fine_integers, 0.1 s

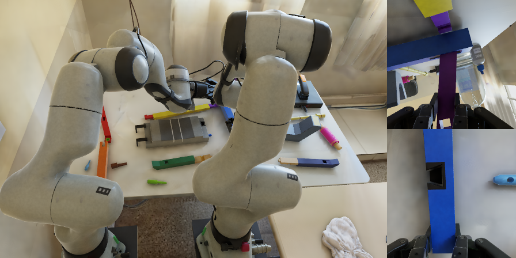R 437 -352 19, -2 3 -100, 9 -100 -3, 31. L 626 -321 109, 18 -94 -27, 96 11 25, 26. Camera -317 -1 922, 66 -13 -74, -12 -99 7
43741,-35238,1926,-31123,-1443,262,3132,62630,-32144,10860,14051,13113,-7685,2625

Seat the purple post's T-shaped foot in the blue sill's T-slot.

45649,-35355,1512,-31339,-1196,12,6,62069,-33169,9650,13997,13296,-7975,0
